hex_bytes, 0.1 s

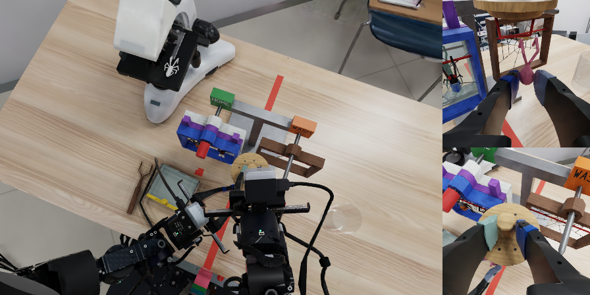R 55 574 114, -3 52 85, 100 -2 5, 17. L 32 659 89, 82 -6 57, 57 1 -82, 15. Camera 820, 0 96 26, 100 0 0

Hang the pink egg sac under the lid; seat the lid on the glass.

800800800800800800FFF80F7E583D80A8037F6DBD
